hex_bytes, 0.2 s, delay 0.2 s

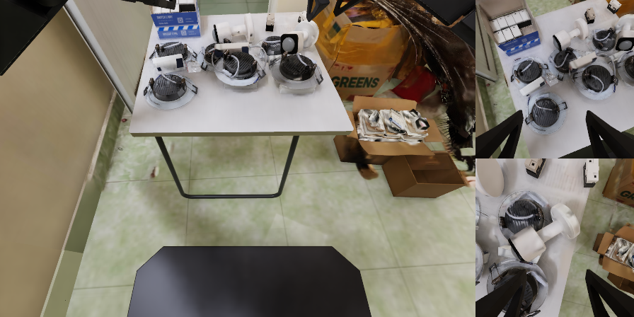R 187 239 504, -11 94 32, 95 0 32, 65. L -138 160 386, 22 76 61, 94 0 -33, 70. Base. Camera 360, 0 87 50, 100 0 0

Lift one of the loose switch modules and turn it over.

80080080080080080056F8008008008008008004C387C7F4800
